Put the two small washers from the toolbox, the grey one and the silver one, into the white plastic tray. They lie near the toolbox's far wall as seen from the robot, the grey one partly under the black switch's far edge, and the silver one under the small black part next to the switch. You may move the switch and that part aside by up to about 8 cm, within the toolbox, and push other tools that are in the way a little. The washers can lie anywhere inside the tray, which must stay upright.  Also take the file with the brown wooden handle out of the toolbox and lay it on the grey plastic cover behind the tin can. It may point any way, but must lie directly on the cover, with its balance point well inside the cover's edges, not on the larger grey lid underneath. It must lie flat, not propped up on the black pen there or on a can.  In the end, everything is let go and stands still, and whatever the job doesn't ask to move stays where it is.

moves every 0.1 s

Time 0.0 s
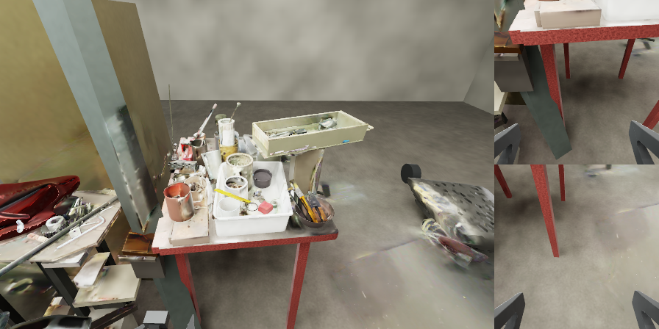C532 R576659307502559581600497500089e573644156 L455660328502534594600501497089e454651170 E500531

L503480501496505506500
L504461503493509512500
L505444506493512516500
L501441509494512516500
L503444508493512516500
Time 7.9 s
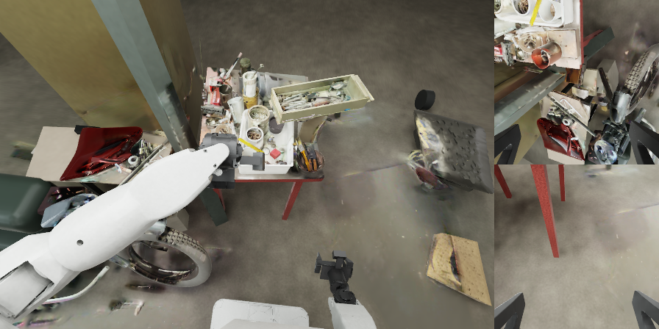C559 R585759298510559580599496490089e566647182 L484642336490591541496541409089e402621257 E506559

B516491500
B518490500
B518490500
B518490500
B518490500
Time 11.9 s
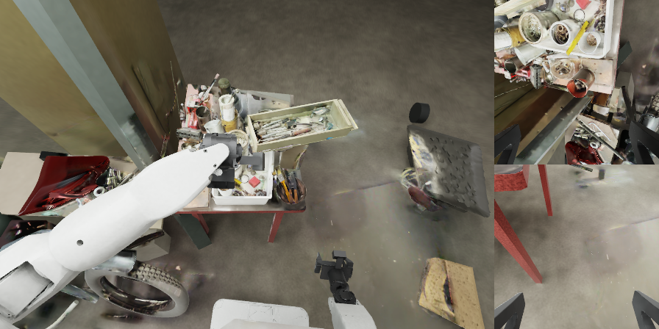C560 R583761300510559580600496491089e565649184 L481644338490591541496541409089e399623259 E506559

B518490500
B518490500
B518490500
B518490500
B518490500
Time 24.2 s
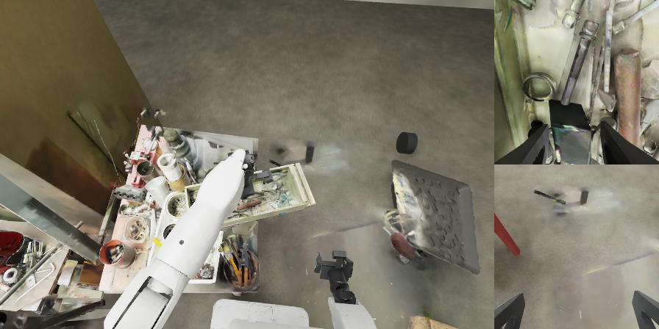C559 R580758297510559580599496490089e561646181 L492701339500600500522500402037e446645241 E506559

L501501500500499500476
L500499500500500500486
L500499500500500500487
L499499500500500500487
L500499500500500500487
L501490500
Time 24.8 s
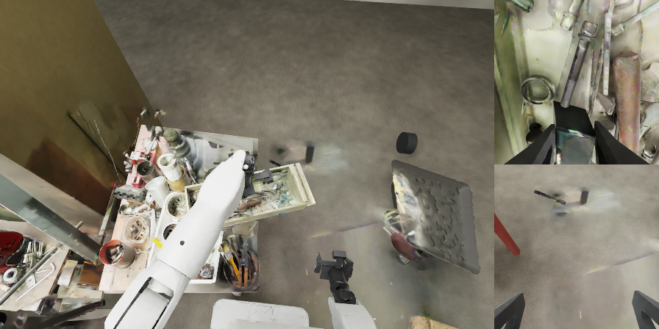C559 R580758297510559580599496490089e561646181 L493701339500600500522500402032e447645241 E506559

L501481501
L512481505
L522487510e523498508
L518491510e525499505
L523494507
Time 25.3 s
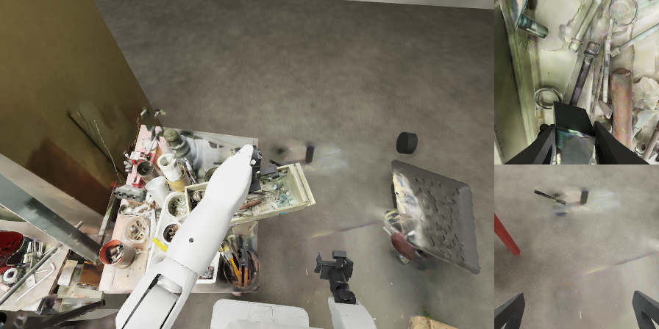C559 R580758297510559580599496490089e561646181 L498696340500600500523500403032e453644243 E506559

L522496504
L517496507
L513495508e521497502
L510496506e521498500
L512498503
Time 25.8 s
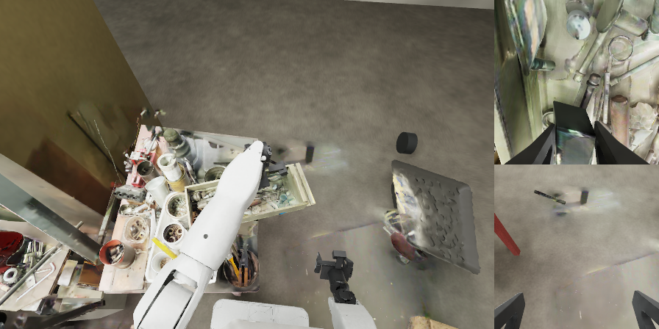C559 R580758297510559580599496490089e561646181 L505696343500600500523500403032e460644244 E506559

L511500501
L507501503
L506499505
L508498505e514497501
L506497505e513498500
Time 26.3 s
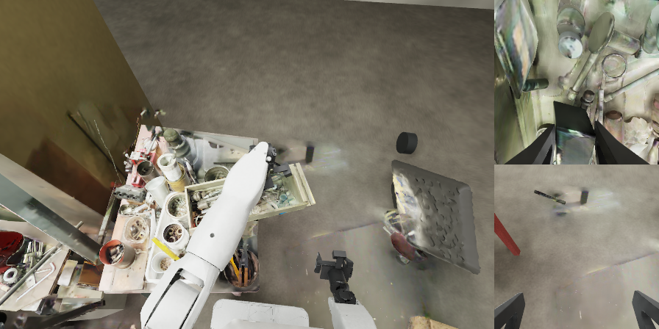C559 R580758297510559580599496490089e561646181 L508697343500600499523499403032e464644244 E506559

L505497502
L502498501
L500498501
L499498501
L499498502
L499498501
L500498501
hold
L500498501
hold
L500501500
L500503500
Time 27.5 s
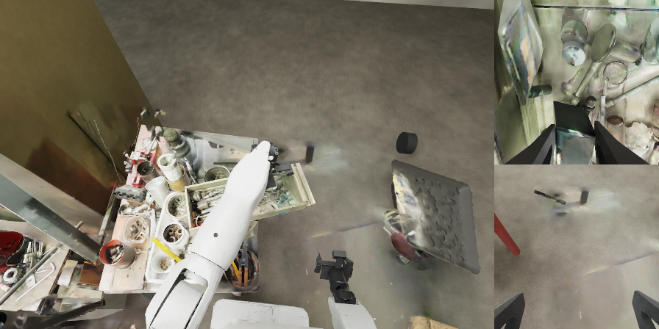C559 R580758297510559580599496490089e561646181 L509697344500600500522500403032e466643244 E506559

L499505500
L499506500500499500490
L500506499
L500500500
L500500500
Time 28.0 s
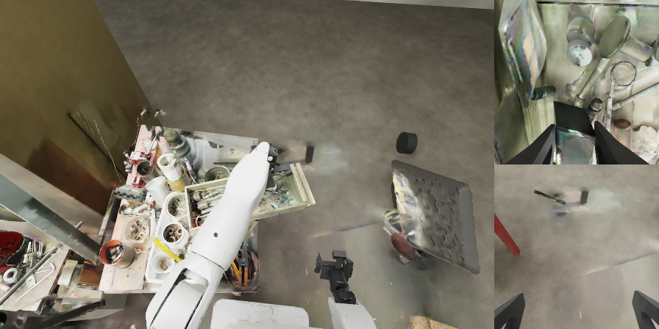C559 R580758297510559580599496490089e561646181 L509699345500600501523501403032e466643244 E506559

hold
hold
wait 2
L500500499500500500514
L500500499500500500512
L500500499500500500510
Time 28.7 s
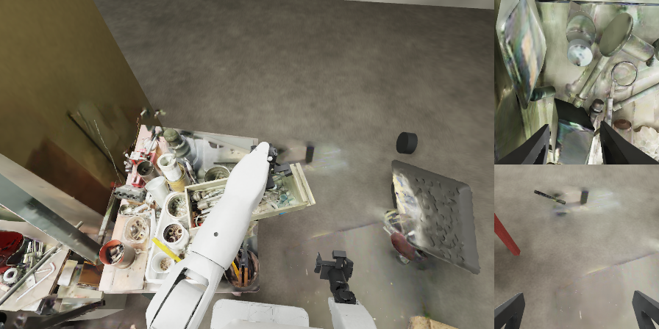C559 R580758297510559580599496490089e561646181 L508700344500600501523501403041e466643245 E506559

hold
L500498500
L500498500
L500485499
L499472499
L486475499507498501494
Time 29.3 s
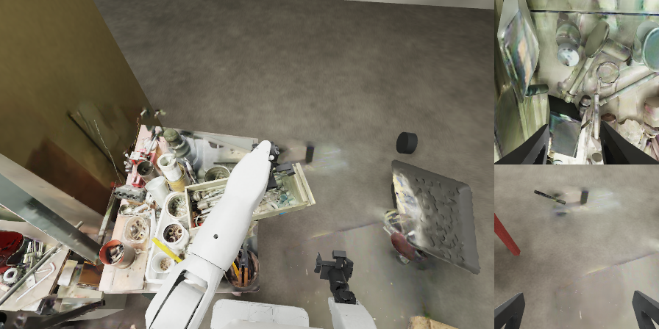C559 R580758297510559580599496490089e561646181 L510694343502600502523501403041e465644242 E506559

L473486499514497503494
L461499493516495505489
L460508486515495505493e492508450
L475506490509497503500e504504464
L482504491508498502492
